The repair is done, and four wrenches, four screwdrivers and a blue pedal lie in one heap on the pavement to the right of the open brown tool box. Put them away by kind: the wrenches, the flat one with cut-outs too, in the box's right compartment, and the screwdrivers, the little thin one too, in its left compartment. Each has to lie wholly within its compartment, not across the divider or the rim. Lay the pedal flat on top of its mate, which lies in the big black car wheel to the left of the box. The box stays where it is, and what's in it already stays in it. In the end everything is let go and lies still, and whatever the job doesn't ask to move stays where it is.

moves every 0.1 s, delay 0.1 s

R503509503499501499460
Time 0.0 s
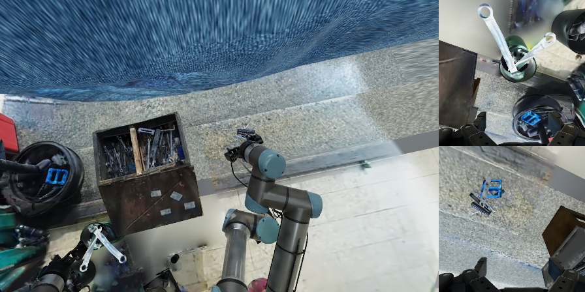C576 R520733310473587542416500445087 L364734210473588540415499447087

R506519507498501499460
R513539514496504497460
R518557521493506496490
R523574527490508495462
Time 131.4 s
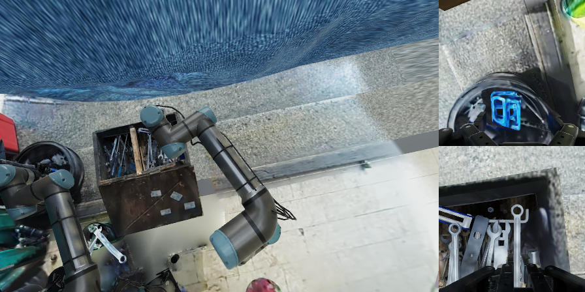C576 R444766322500600500599500515018 L302773274480598502488500401087

R500505500
R500504500
R500503500
hold
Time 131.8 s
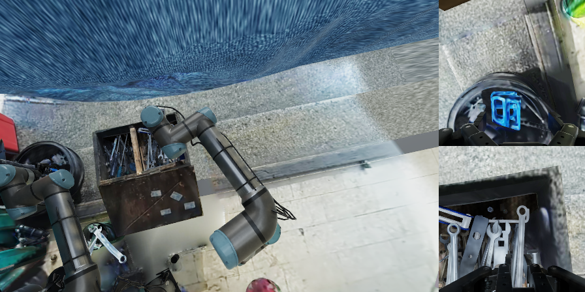C576 R444767322500600500599500515021 L302773274480598502488500401087

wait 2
R500489500
R500476500
R497452497
R495432494
R482424479499500504500
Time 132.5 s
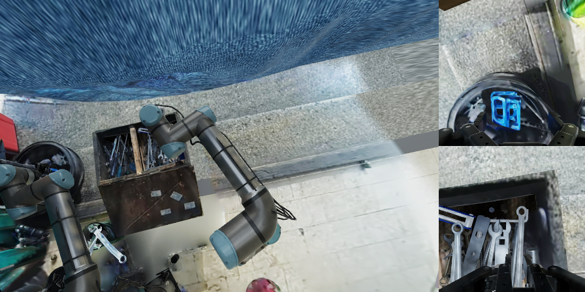C576 R444762322500600500599500515021 L302773274480598502488500401087

R470423465498500508500
R459431451497500513500
R451437443497500517500
R455448446497500516500
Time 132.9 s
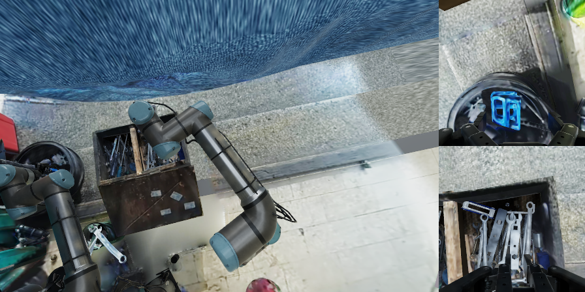C576 R436743314492600499599508515021 L302773274480598502488500401087

R461458453498500514500
R471470465498500510500
R479479475499500507500
R487486485500500504500
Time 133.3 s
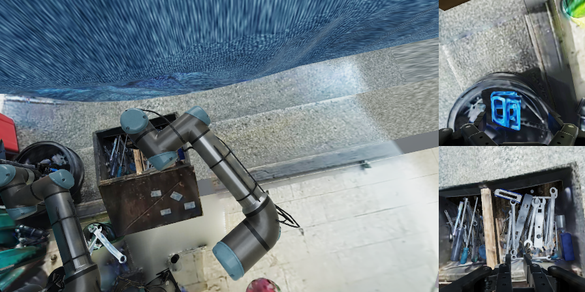C576 R428734304482598497597518515021 L302773274480598502488500401087

R492492491
R496495495
R498497498
R499497499
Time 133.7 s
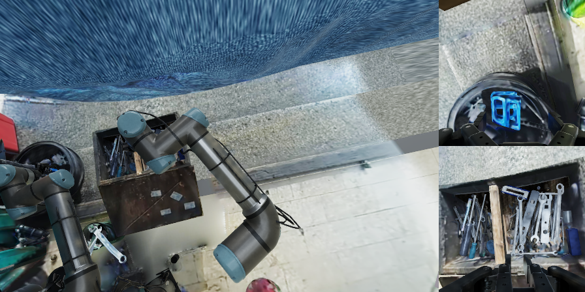C576 R425732301480598497597520515021 L302773274480598502488500401087

R500498499
R500498500
hold
hold
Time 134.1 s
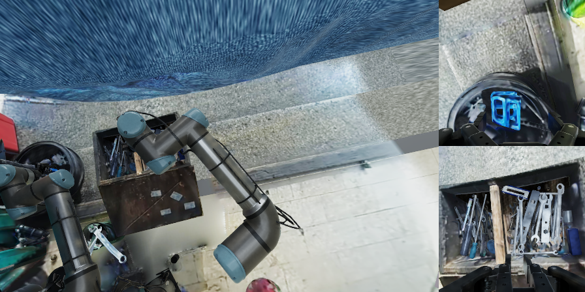C576 R425732301480598497597520515021 L302773274480598502488500401087

hold
hold
hold
hold
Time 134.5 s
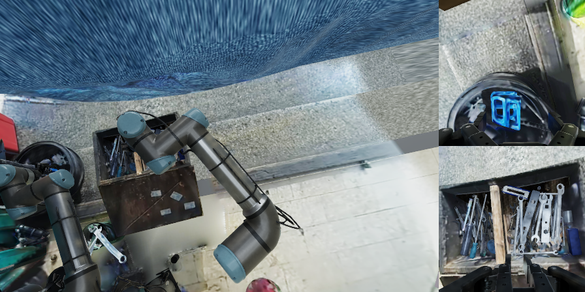C576 R425731301480598497597520515021 L302773274480598502488500401087

hold
hold
hold
hold
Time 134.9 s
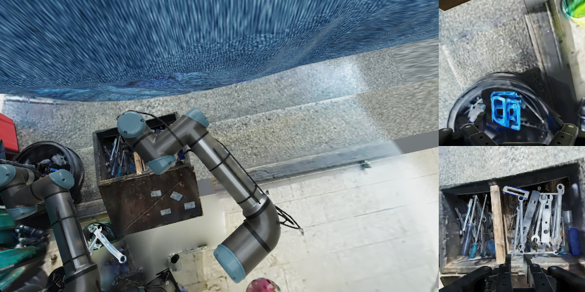C576 R425731301480598497597520515021 L302773274480598502488500401087

done
